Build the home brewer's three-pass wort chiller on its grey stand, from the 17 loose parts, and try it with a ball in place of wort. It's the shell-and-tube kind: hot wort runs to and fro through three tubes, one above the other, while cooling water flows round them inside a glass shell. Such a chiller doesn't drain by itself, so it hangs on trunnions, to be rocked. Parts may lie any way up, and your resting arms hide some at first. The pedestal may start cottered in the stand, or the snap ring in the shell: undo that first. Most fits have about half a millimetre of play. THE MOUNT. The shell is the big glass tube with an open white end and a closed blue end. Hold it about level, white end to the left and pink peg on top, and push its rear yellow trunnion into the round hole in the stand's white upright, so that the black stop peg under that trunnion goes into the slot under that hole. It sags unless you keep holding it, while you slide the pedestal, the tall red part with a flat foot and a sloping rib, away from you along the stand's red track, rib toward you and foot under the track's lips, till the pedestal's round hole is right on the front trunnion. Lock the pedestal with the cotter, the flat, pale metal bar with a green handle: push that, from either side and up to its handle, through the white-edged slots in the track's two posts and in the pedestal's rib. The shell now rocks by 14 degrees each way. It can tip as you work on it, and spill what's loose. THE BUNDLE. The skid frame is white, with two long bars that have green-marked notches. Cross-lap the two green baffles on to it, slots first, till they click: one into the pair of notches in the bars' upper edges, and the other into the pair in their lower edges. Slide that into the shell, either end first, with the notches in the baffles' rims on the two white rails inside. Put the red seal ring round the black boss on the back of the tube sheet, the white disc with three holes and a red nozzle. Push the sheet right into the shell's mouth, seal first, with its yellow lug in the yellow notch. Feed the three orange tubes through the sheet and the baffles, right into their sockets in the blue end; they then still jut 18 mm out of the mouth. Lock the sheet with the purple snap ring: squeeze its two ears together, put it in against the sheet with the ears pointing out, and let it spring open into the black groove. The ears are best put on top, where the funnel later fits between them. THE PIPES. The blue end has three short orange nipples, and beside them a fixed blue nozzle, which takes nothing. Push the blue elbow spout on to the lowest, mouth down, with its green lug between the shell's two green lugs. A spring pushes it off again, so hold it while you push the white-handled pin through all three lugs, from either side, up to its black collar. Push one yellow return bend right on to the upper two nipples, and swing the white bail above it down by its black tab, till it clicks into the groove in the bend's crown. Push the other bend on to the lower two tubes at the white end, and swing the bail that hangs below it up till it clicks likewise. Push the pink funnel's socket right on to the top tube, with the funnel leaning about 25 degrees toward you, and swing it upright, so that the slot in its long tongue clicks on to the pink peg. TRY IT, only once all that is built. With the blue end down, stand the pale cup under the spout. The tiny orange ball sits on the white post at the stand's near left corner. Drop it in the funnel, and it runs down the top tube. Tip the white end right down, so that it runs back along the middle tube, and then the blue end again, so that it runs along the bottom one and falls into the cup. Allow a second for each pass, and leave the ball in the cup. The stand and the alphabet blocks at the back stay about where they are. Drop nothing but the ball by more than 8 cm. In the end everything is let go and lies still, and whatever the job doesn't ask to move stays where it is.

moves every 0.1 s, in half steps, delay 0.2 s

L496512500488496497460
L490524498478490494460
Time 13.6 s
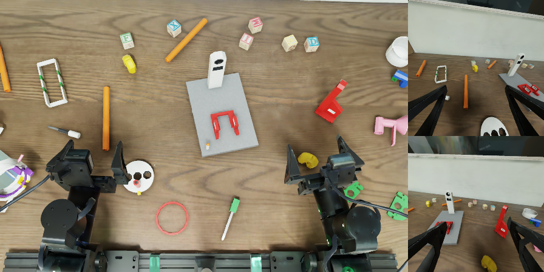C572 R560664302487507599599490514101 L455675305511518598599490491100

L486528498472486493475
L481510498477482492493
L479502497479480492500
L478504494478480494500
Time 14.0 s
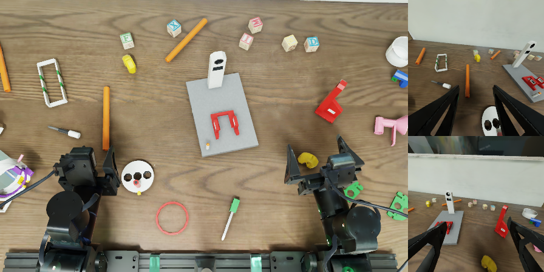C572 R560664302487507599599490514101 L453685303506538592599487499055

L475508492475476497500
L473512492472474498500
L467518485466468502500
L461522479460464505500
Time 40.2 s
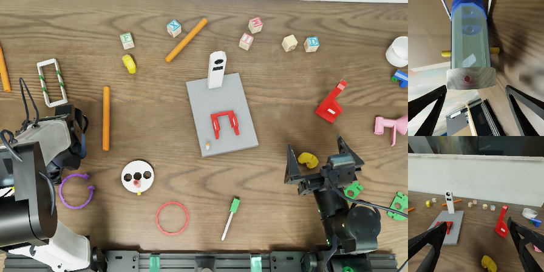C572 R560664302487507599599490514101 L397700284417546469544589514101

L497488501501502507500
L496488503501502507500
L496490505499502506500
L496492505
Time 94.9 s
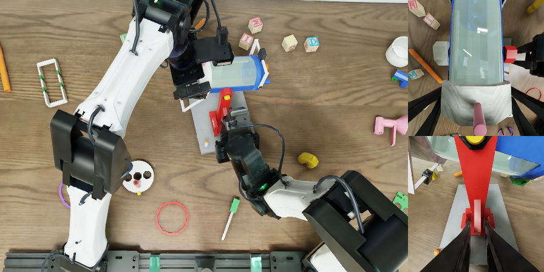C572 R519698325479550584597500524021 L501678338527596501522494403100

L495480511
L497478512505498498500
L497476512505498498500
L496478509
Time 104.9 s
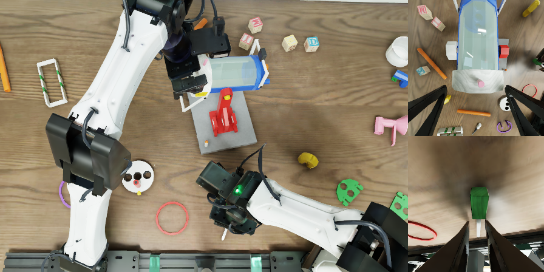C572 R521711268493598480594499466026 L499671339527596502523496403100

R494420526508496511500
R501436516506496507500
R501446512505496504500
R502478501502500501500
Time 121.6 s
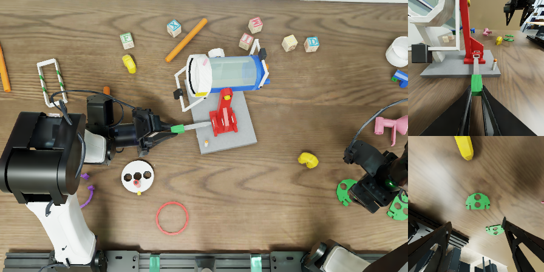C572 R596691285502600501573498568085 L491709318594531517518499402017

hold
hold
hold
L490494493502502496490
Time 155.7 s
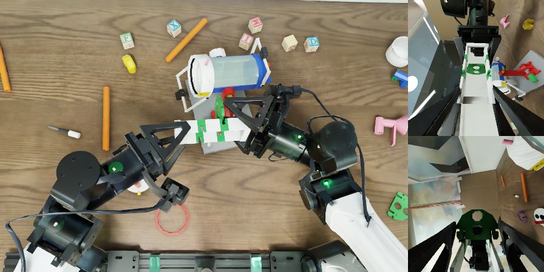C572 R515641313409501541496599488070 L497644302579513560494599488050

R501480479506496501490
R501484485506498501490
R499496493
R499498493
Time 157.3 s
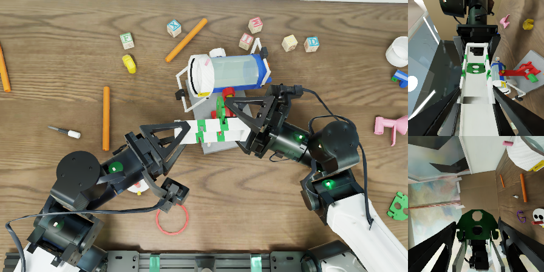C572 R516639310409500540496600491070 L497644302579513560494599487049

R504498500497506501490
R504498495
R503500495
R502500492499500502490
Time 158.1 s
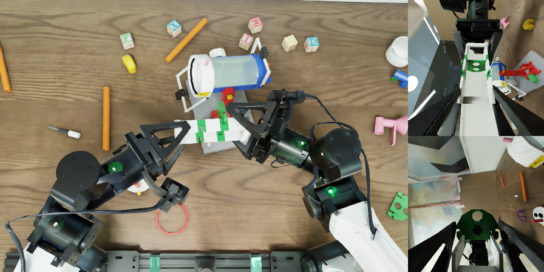C572 R516639308409500541496600491070 L497644302579512560494599488049

hold
R496486498502498501490
R494470499506496501490
R495482496504498500490
R497496492503498499490
R499494488
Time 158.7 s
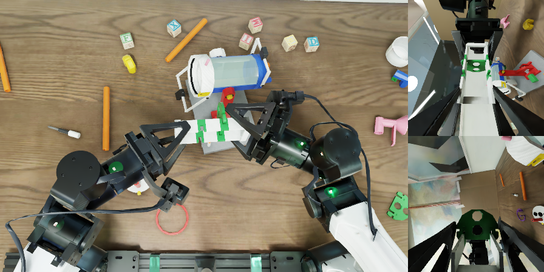C572 R516639308409501540497599490070 L498644302579512560494599487049

R501496485
R501496485
R501496483
R500496482
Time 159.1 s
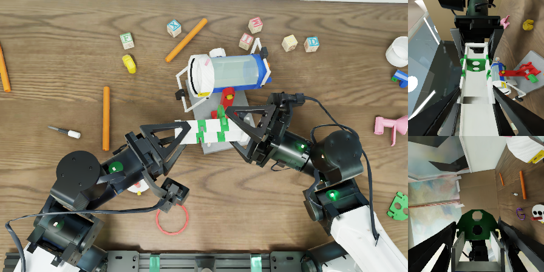C572 R516638306409501541497600491070 L498644302580512559494599488049

R499496479
R496498485 L498502504
R494498488 L497502505
R494498490 L497502507
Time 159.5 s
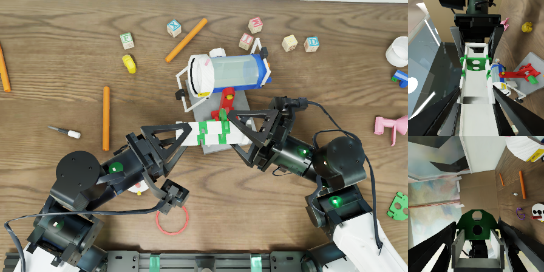C572 R517638304409501542497600491070 L498644301580512558494599488049

R494498490 L497502507
R494498490 L497502505
R494498488 L497502505
R494498488500494500490 L497502505
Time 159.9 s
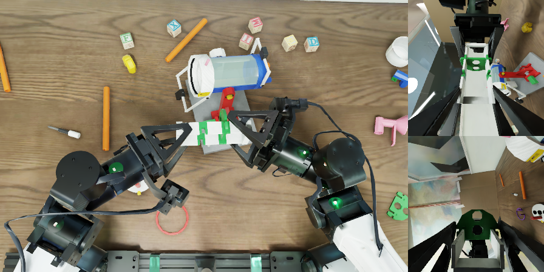C572 R517638304409501543497600491070 L498644301580512558494599488049

R494498488500494500490 L496502505
R497498492
R498500495
R498500495
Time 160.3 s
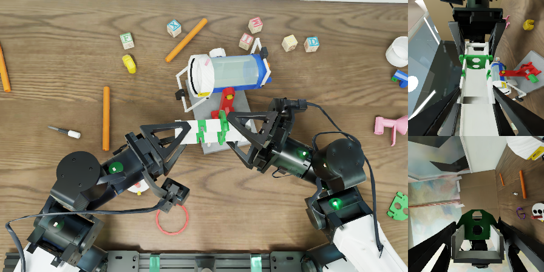C572 R517638304409501542497600491070 L498644302579512560494599488049

R498500495
R497500496
R497500496
R497500496
R497500496
R497500496
R497500496
hold
R499500497500498500524
R499500497500498500524
R498500499500498500520
R509500518499512502500 L505502494
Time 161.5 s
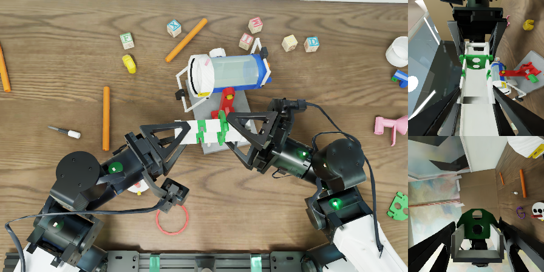C572 R515638301407501535497600491092 L497644302578512561494599488049

R512500526499516502500 L507502494
R512500526499516502500 L507502494
R511502523499514502500 L505502494
R510502520500512500500 L505500494
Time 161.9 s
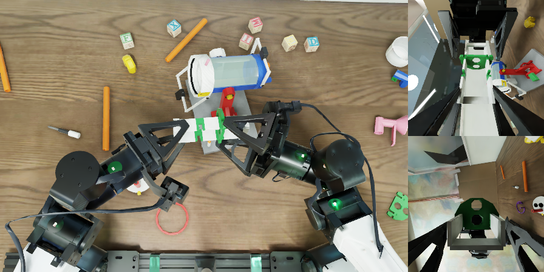C572 R515638300406500534497600492092 L497644303578512562494599487049

R508506515498508499500 L504500495
R505506509 L504500497
R504506506
R501504503
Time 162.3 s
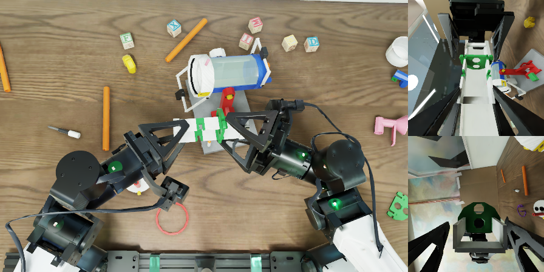C572 R516637302408500538496600492092 L497644303578512562494599487049

hold
hold
hold
hold
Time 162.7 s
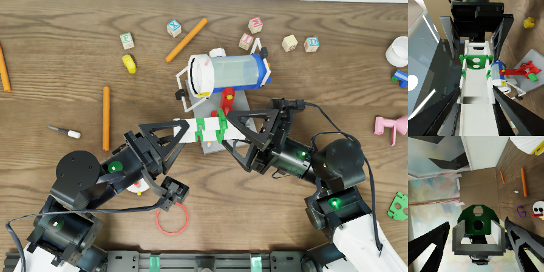C572 R516638303408500539497600491092 L497644303578513561494599487049

hold
hold
R522500491497498501493
R543500483492498503493
R567490494510506494500
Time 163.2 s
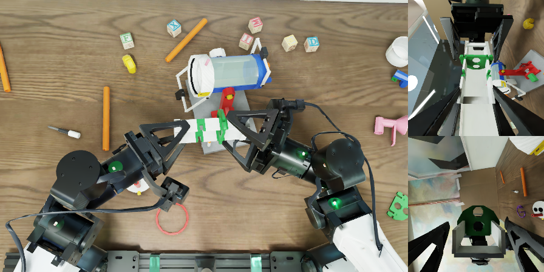C572 R517639304409501541497599490090 L497644302578513561494599487049

R576478507529512485500
R590502554540528462500
R597524590544540445500
R608526600550542427500
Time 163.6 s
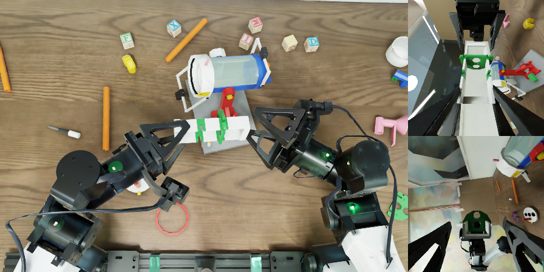C572 R532641307415506553503600492086 L497644302578513561494599487049

R618526600554542415500
R631526587552536401500
R638522577547530392500
R644530560536520387500
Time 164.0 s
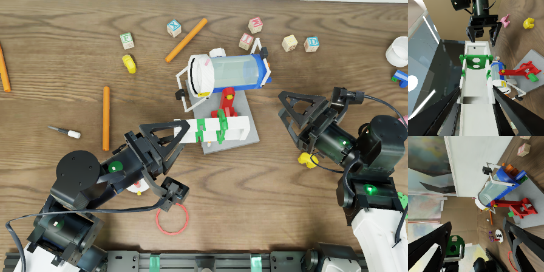C572 R550652322436527572537593498086 L497644302578512561494599487049

R649534549527514382500
R654538529515502381500
R657540515504494380500
R657540495493482384500
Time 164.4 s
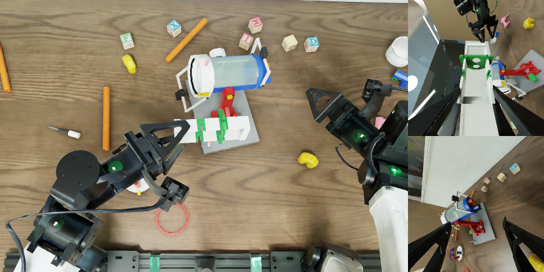C572 R572663327465551579579562495086 L497644302578512561494599487049

R653542480483472386500
R649542460474460392500
R645542447464452399500
R635538429455440408500
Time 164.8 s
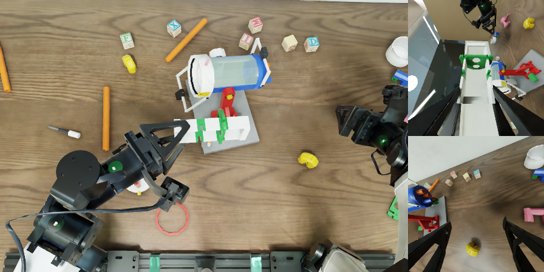C572 R595675322491573568599515497086 L497644302578512561494599487049

R628536417448430418500
R618530401444420431500
R610528389441412443500
R596522377441402461500
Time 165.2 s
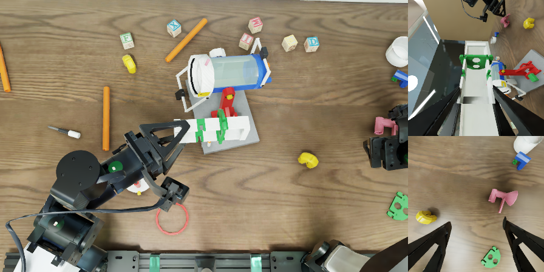C572 R613686306504591541596485525086 L497644302578512561494599487049

R584520369440396473500
R554530391451402488500
R527542411461412499500
R514536451477440498500
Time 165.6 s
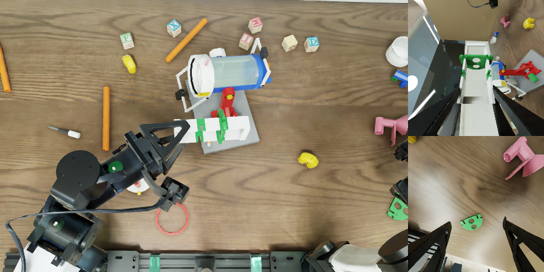C572 R624693283502599511574492567086 L497644302578512561494599487049

R512528479490462493500
R505516494498480495500
R504508497499490497500
R504502500
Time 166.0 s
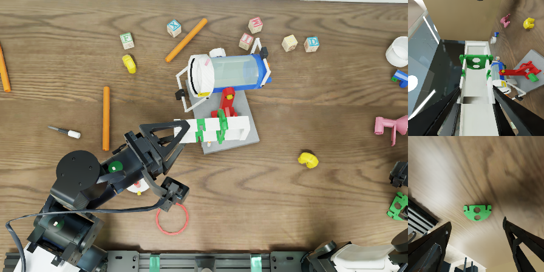C572 R625698276500600502555498584086 L497644302578512561494599487049

R504502502
R504502502
R504502502
hold
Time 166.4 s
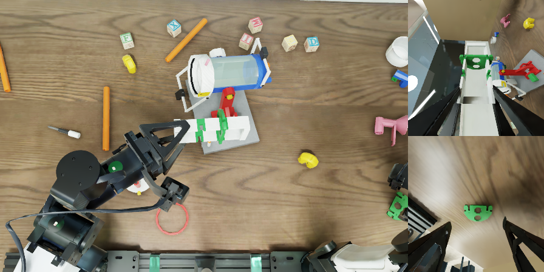C572 R626698276501600502553498585086 L497644302578512561494599487049

hold
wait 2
R497518505500504500500
R495536511498506499500
R492548507497508501500
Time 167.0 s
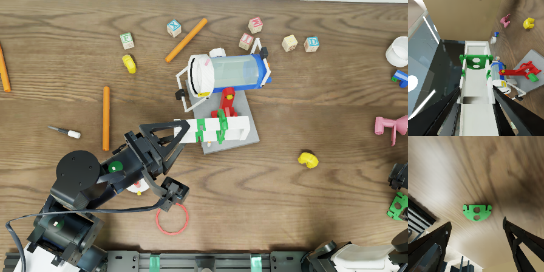C572 R626699276502600502553497585086 L497644302578512561494599487049

R491550505497508501500
R492538503497506501500
R492528503
R494520504
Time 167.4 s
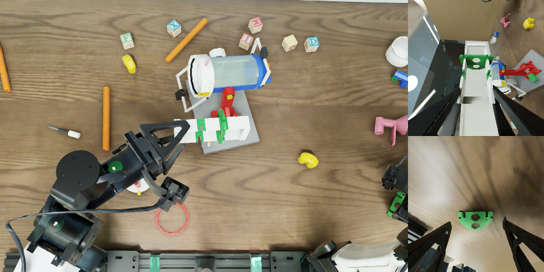C572 R626707277502600502556497583086 L497644302578512561494599487049

R496520505
R496520505
R496520505
R498512499
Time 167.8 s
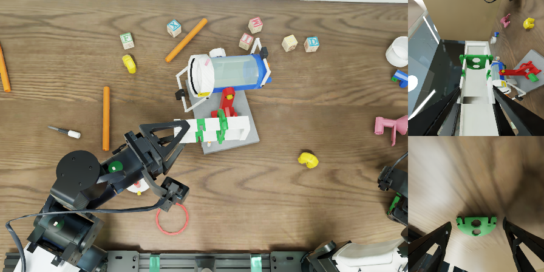C572 R626710277503600501556498583086 L497644302578512561494599487049

R500506496499498502500
hold
hold
hold
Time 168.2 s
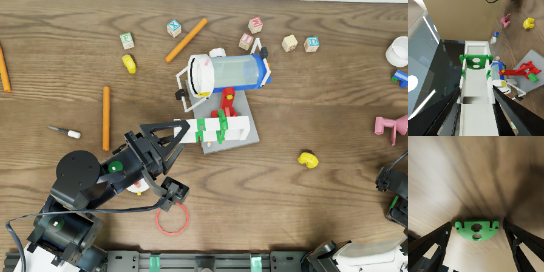C572 R626712277502600501555498583086 L497644302578512561494599487049

hold
R500500500500500500460
R502500501500500500460
R502500501500500500460
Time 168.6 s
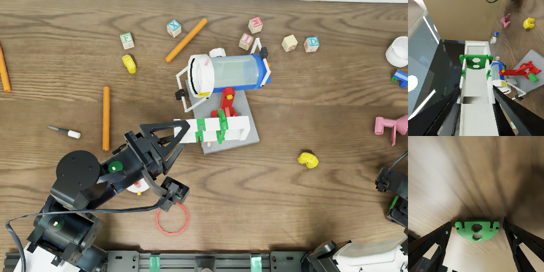C572 R626712276502600501555498584070 L497644302578512561494599487049

R502500501500500500460
R502500501500500500460
hold
hold
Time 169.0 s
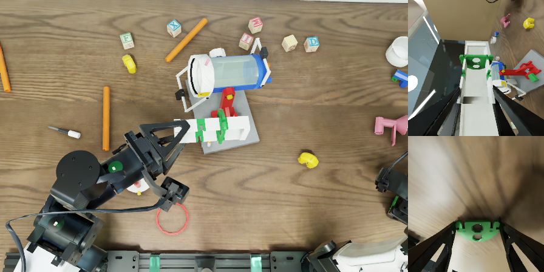C572 R626712276501600500555499584070 L497644302578512561494599487049

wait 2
R505462509504500497490
R508424520505500494490
R495424566507508494490
R486436613511516496490
R452464648509526500490
R432484658507536503490
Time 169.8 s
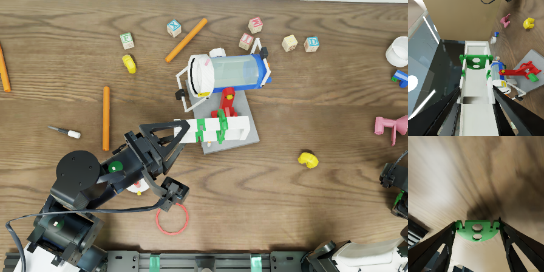C572 R625704283502600500555499584070 L497644302578512561494599487049

R407494653506544505490
R397494648506548505490
R391494641508550502490
R389496636510550498490
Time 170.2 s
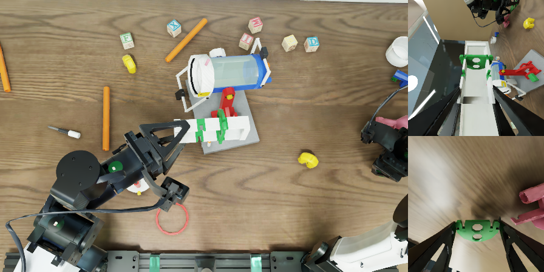C572 R612704308502600501563498578070 L497644302578512561494599487049

R389496613507546499490
R394496593506542501490
R421502553502536501490
R445508523497530501490
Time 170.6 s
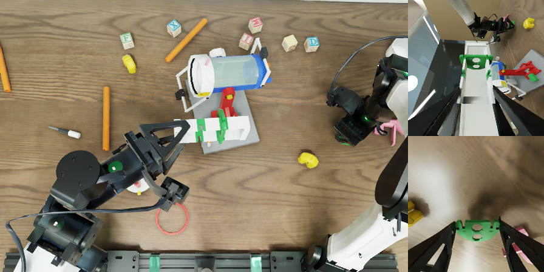C572 R593706328502600502574497567070 L497644302578512561494599487049

R472504507497522501490
R486496507500514500490
R491490509502508501490
R491490509
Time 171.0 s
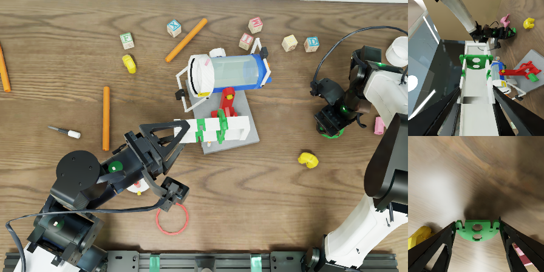C572 R587708330502600500581498558070 L497644302578512561494599487049

R491490509
R491490509
R491490509
R495492506
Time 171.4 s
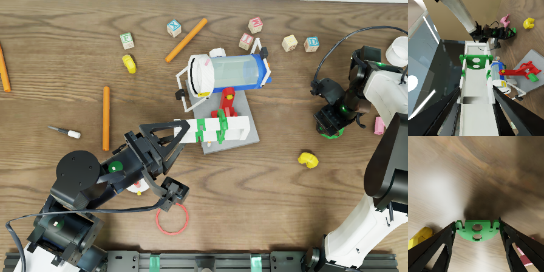C572 R587708330502600500582498557070 L497644302578512561494599487049

R498494504
R499496502
hold
hold
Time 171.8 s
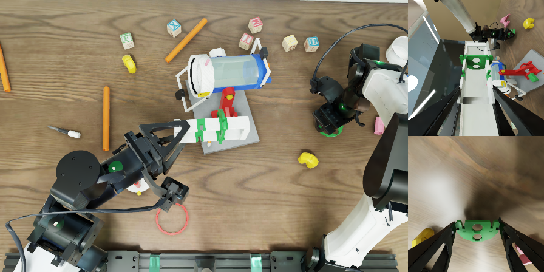C572 R587707331502600501583498556070 L497644302578512561494599487049

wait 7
R497518496
R496540494500500500490
R496548489
R493548481493498501490
R496534485491500500490
R498522490493500501490
R498518490494500499490
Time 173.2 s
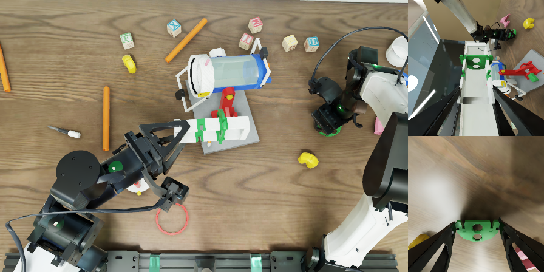C572 R587710332503600503582496557070 L497644302578512561494599487049

R500518491494500499490
R499518493494500499490
R500518491494500499490
R501518494
R501518494
R501516494
R502510496
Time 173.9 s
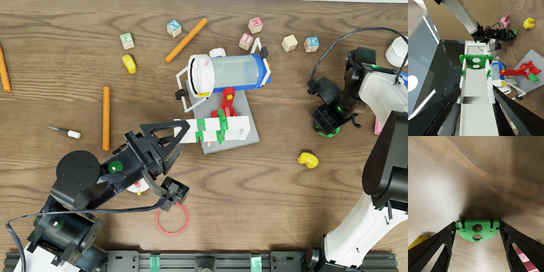C572 R586711332502600502582497557070 L497644302578512561494599487049

R502504496
hold
hold
R501502498500500500514
